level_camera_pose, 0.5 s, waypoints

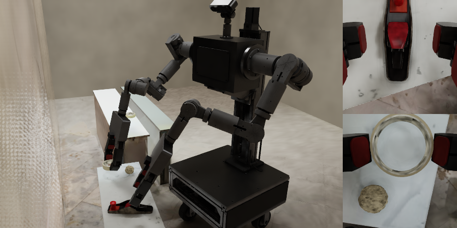R -327 821 1441, -24 96 -12, -43 0 90, 65. L -155 782 1123, -50 87 1, 6 2 100, 106. Base. Camera 1357, 0 34 94, 100 0 0
R418705610476596488457500590065 L461695531450587501506502600106 B500500500

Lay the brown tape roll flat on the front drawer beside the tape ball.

R418709611476596488457501590053
